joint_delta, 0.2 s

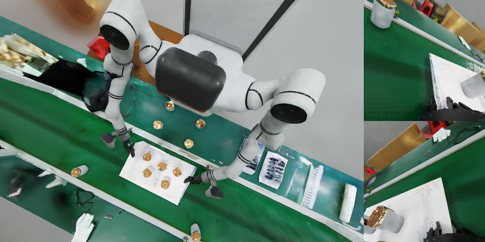R joints 10 112 -98 -53 -93 -29 143, 429 -213 31, 65 38 -65, -1 -86 -51, 26. L joints -12 -114 100 53 95 29 -146, 432 174 32, 63 -43 -65, -5 -85 52, 28. Camera 189 24 896, -9 -5 -99, -42 91 0

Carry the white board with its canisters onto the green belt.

R512513515527526497464494 L487497502474457496538495
